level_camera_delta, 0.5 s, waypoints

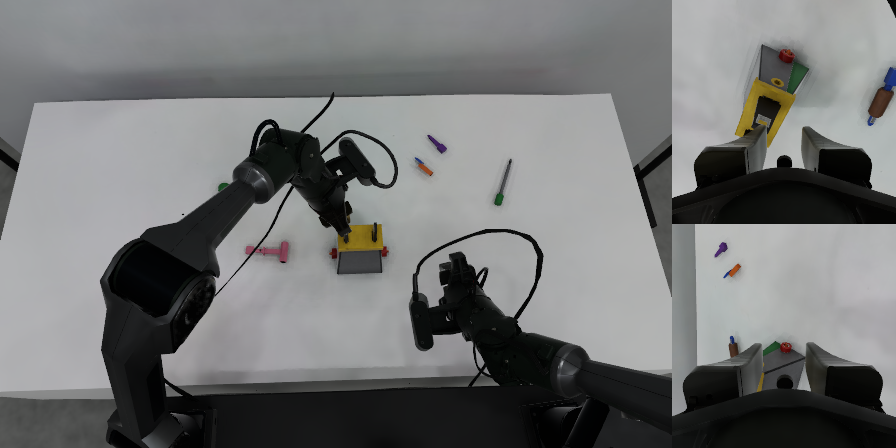R 173 785 220, -10 77 63, 21 64 -74, 35. L -9 779 339, 28 96 1, -42 11 90, 29. Camera 954, -2 93 38, 100 2 0

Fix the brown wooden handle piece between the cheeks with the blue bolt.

R499500501500501501501 L497491518484454493499
